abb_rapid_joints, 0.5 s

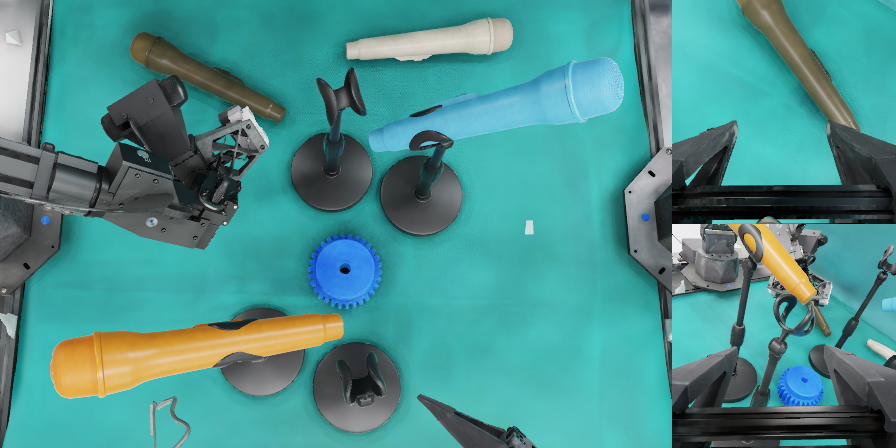R joints 53 28 -9 -78 94 97, -240 -49 255, 69 70 -17, 72 -65 24, 69. L joints -8 10 31 43 75 -152, 95 177 93, 69 19 -70, 45 -87 21, 70. Camera -161 5 798, 20 1 -98, 1 -100 -1
T_ROB_R: MoveAbsJ [52.9,28.4,-9.2,-77.6,94.0,96.7], vmax, fine, tool0;
T_ROB_R: g_MoveTo 69.3;
T_ROB_L: MoveAbsJ [-7.9,10.5,31.3,42.7,74.6,-151.6], vmax, fine, tool0;
T_ROB_L: g_MoveTo 69.6;

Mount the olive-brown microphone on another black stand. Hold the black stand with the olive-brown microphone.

T_ROB_R: MoveAbsJ [52.5,40.6,-18.8,-71.2,99.5,110.2], vmax, fine, tool0;
T_ROB_R: g_MoveTo 70.2;
T_ROB_L: MoveAbsJ [9.4,15.9,20.3,31.0,77.4,-145.3], vmax, fine, tool0;
T_ROB_L: g_MoveTo 70.2;
